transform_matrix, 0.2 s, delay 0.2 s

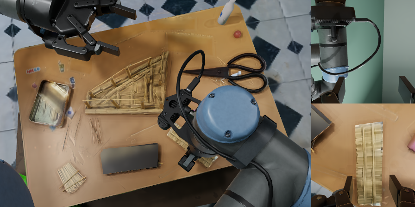R 427 -133 32, 1 0 -100, 65 -76 0, 49. L 606 -17 272, -52 -86 0, 86 -52 0, 67. Camera 344 -20 722, 28 -5 -96, -18 -98 0
right matrix: 0.758 0.653 0.006 0.427 0.653 -0.758 0.001 -0.133 0.005 0.003 -1.000 0.032; gripper: 0.049
left matrix: 0.004 0.856 -0.517 0.606 -0.003 -0.517 -0.856 -0.017 -1.000 0.005 0.000 0.272; gripper: 0.067

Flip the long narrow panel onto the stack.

right matrix: 0.757 0.653 0.004 0.425 0.653 -0.757 0.000 -0.134 0.003 0.002 -1.000 0.024; gripper: 0.050
